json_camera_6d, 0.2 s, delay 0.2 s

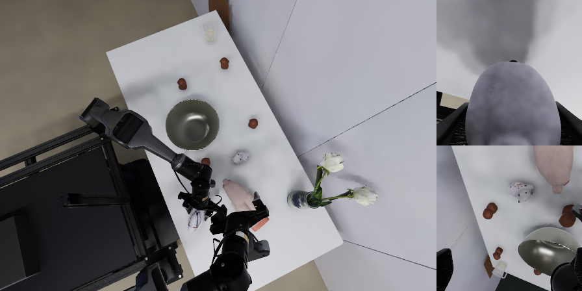R 62 164 643, 15 -40 91, -85 41 33, 99. L -75 254 854, -14 74 66, 94 31 -16, 60. Camera 953, 0 -23 -97
{"right": {"position": [0.062, 0.164, 0.643], "rotation": [0.505, 0.820, 0.272, -0.849, 0.415, 0.326], "gripper": 0.099}, "left": {"position": [-0.075, 0.254, 0.854], "rotation": [0.323, -0.594, 0.736, 0.936, 0.315, -0.157], "gripper": 0.060}}

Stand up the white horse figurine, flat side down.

{"right": {"position": [0.062, 0.164, 0.643], "rotation": [0.503, 0.821, 0.270, -0.850, 0.413, 0.326], "gripper": 0.100}, "left": {"position": [-0.088, 0.270, 0.876], "rotation": [0.261, -0.558, 0.788, 0.938, 0.338, -0.071], "gripper": 0.077}}
